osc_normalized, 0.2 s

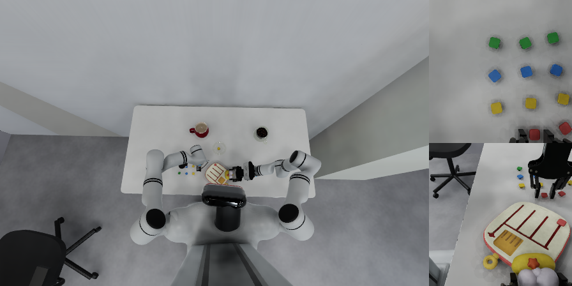R 235 -86 26, 3 70 -71, 100 -4 0, 53. L 296 110 18, 0 1 -100, 99 -13 0, 27. Camera 46 22 1264, 30 -1 -95, -3 -100 0

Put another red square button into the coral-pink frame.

[0.000, 0.000, 0.000, 0.000, 0.000, 0.000, -0.50, 0.005, -0.004, -0.005, 0.000, 0.000, 0.000, 0.14]
